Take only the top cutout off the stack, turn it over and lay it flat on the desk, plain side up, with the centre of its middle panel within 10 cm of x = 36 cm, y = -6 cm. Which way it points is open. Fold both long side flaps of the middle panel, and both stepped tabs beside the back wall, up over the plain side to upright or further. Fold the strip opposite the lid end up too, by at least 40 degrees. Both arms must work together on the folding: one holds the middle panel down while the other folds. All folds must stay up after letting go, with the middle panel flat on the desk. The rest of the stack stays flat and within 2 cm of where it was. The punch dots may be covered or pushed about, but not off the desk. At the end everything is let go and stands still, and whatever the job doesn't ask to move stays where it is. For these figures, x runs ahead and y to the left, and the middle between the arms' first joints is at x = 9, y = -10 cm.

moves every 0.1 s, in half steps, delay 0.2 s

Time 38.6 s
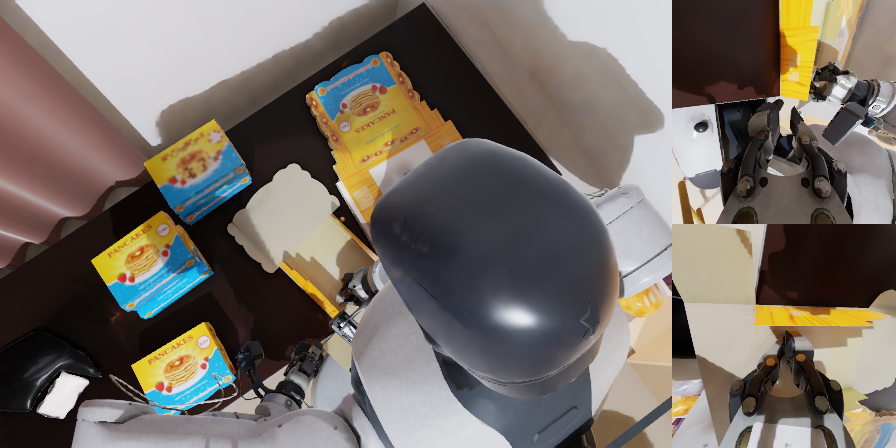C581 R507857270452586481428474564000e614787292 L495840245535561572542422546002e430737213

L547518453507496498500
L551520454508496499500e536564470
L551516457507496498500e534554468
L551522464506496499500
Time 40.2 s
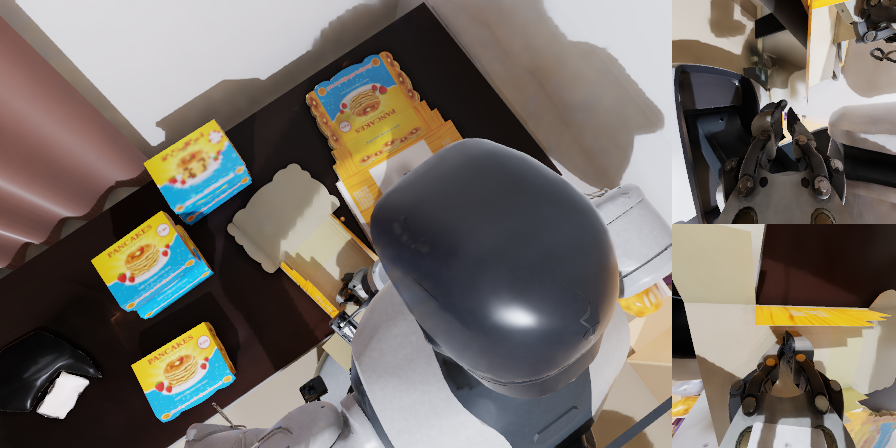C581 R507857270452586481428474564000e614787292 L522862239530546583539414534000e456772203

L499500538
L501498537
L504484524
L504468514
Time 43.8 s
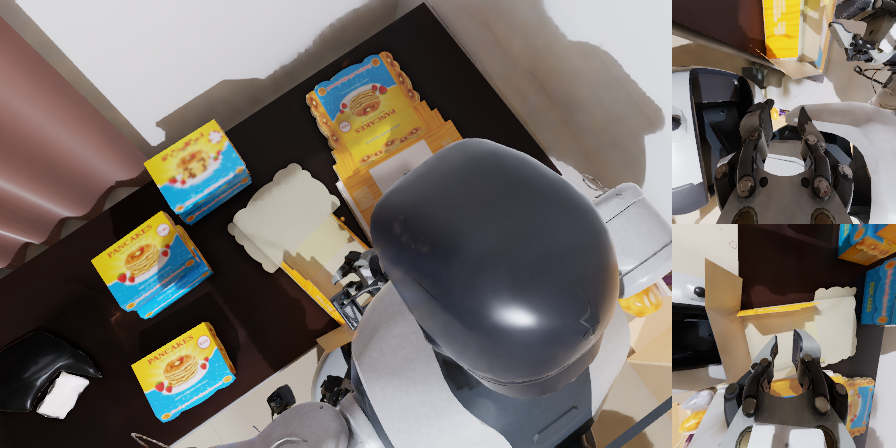C581 R505832277439578486443469576020e622784293 L508835233532549581537415537030e436747194

R496480499496504507500
R496480499496506507500
R496484499498504506500
R495488496
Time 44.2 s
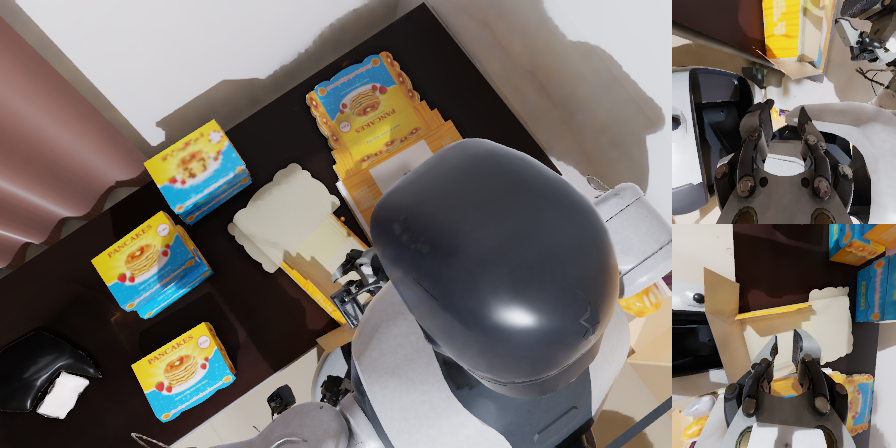C581 R505829278436576487447468578020e623784292 L508835233532549581537415537030e436747194

R495490496
R495492496
R495492496
R497494497
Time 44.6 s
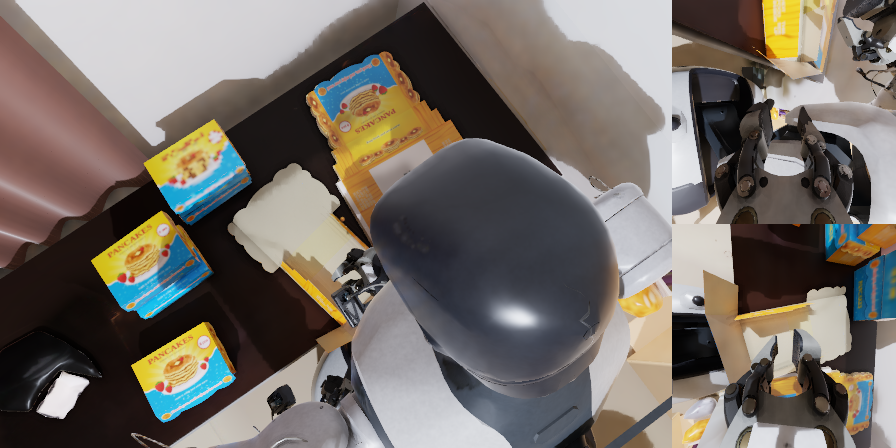C581 R505829278435575487447468579020e624784292 L508835233532549581537415537030e436747194

R497496497
hold
hold
hold
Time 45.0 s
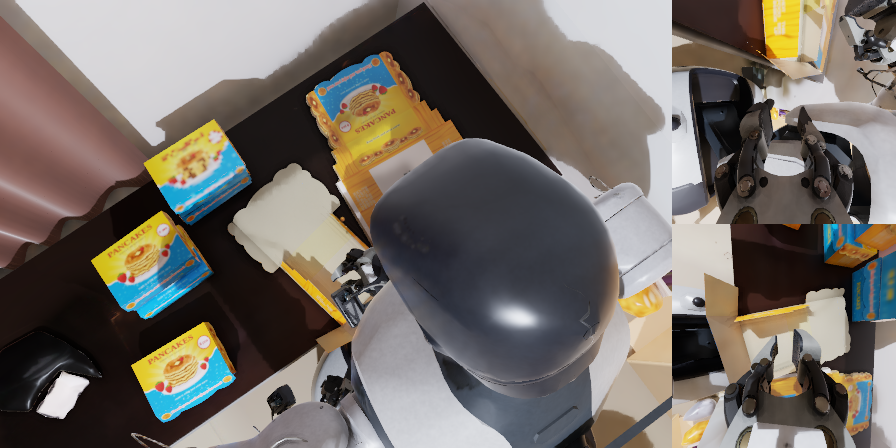C581 R504828278435575487447468579020e624784292 L508835233532549581537415537030e436747194

hold
hold
hold
hold
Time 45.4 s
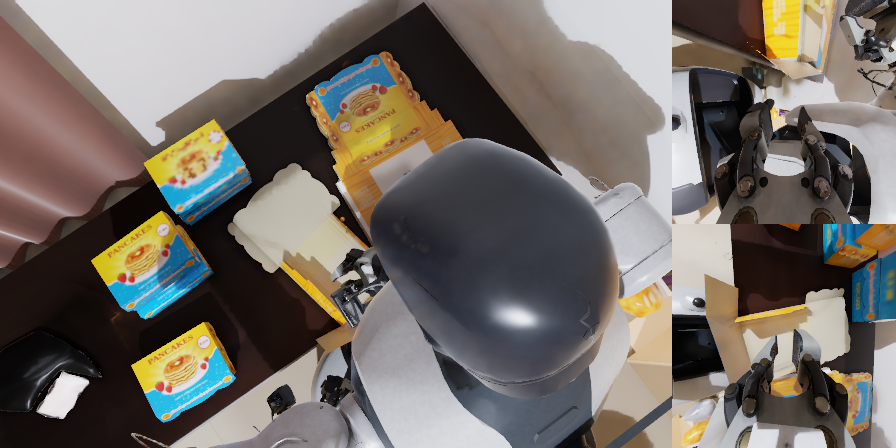C581 R504828278435575487447468579020e624784292 L508835233532549581537415537030e436747194

hold
hold
hold
hold
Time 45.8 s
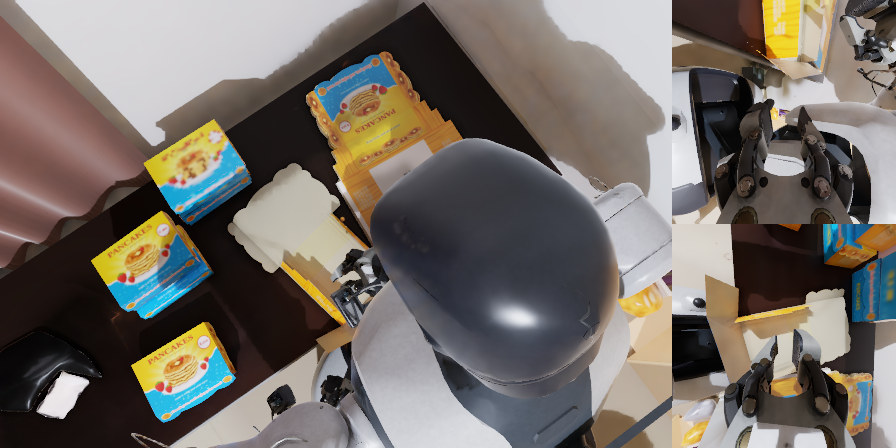C581 R504828277435575487447468579020e624784292 L508835233532549581537415537030e436747194

hold
hold
hold
hold
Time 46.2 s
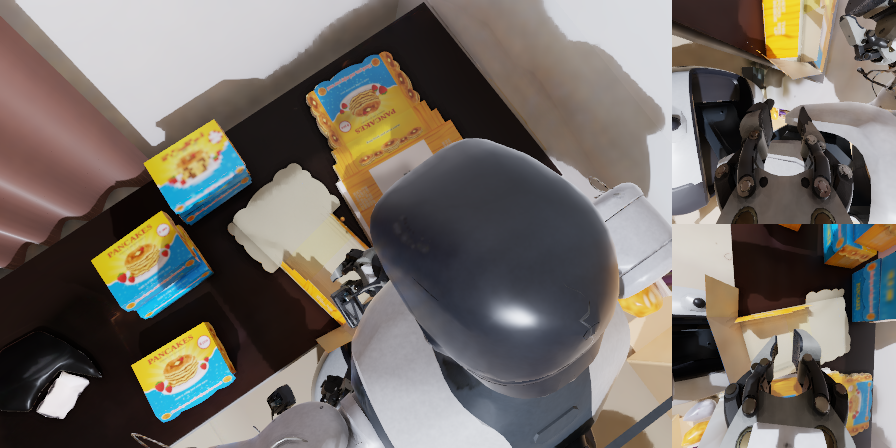C581 R504828277435575487447468579020e624784292 L508835233532549581537415537030e436747194

done
